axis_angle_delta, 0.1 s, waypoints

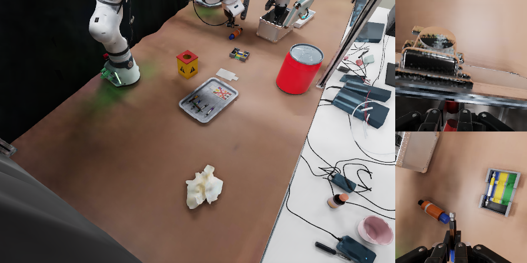R 384 27 179, -2 47 -88, 26 -85 -46, 9. L 554 425 22, 0 17 -98, 3 98 17, 19. Camera 841 -1129 868, -29 48 -83, 86 52 0

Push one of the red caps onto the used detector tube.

right position: -0.1 0.0 0.0; rotation: -0.49 0.87 -0.02 0.7; gripper: 0.0
left position: 0.0 -0.1 0.0; rotation: 0.13 -0.26 0.96 0.8; gripper: 0.0
